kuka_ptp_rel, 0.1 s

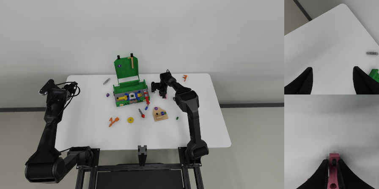R joints 17 137 -101 0 59 -74, 440 -170 16, 0 1 -100, 100 2 0, 11. L joints 1 62 -63 20 62 -59, 270 379 314, 50 32 -81, 77 -59 25, 49. Camera -126 -9 991, 50 -1 -87, -2 -100 1

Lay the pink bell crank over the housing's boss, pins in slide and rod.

R: PTP_REL {A1 0.05, A2 -0.83, A3 -0.17, A4 -0.11, A5 0.89, A6 0.48}
R: GRIP(0.0)
L: PTP_REL {A1 0.18, A2 0.82, A3 -0.10, A4 -6.18, A5 1.27, A6 1.06}
